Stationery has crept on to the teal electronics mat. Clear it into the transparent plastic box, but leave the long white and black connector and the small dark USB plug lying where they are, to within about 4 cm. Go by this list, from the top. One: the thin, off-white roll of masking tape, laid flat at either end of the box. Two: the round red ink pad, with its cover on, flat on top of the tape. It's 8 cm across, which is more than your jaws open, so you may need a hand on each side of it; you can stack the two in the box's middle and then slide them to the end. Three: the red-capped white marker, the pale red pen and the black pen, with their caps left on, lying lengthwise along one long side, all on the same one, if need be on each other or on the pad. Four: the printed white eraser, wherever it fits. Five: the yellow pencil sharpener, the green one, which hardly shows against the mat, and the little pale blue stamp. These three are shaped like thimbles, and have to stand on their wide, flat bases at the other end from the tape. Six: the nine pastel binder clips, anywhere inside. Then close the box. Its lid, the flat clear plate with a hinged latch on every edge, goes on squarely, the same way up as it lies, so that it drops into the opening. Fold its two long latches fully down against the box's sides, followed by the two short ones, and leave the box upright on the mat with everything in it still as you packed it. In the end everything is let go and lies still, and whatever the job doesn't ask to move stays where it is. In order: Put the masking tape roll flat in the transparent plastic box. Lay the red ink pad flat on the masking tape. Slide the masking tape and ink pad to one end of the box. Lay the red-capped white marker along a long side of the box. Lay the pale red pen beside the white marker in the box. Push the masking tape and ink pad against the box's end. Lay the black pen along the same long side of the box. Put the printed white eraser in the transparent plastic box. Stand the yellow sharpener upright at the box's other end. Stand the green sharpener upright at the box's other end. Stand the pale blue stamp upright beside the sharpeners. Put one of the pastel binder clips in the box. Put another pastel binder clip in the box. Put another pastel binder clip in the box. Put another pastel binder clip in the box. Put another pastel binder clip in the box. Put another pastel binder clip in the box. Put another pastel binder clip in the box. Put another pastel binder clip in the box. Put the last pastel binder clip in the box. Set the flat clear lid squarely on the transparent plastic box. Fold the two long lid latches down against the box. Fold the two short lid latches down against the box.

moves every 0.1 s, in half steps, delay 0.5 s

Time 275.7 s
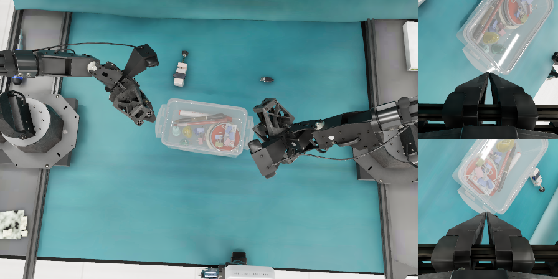C576 R526716308448581528453446570000 L464717315551582473548447430000

R502512499 L499506498
R502508499 L499504498
hold
hold
hold
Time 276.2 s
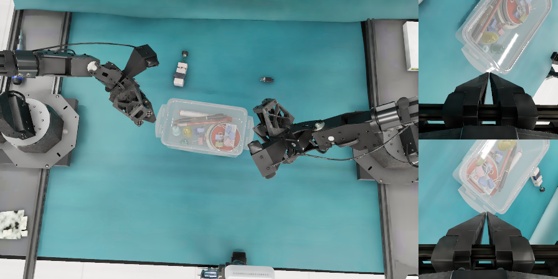C576 R526717308449581528452446569000 L464717314551582472547447430000

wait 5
R498518497 L504518505498500501500
R495534494503502500500 L507536510
R494542495 L509542508
R492538496 L508540507
R490532503 L510532503
R490526503 L510526500
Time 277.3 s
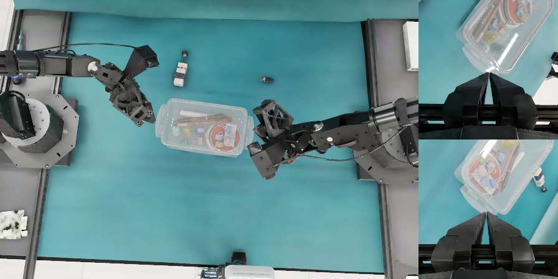C576 R526720308450582528452446569000 L464720314550582472547447430000

R492514503 L507516500
R496506505 L504508499
R496500505 L502502496
R496498505 L502500496
R496496505
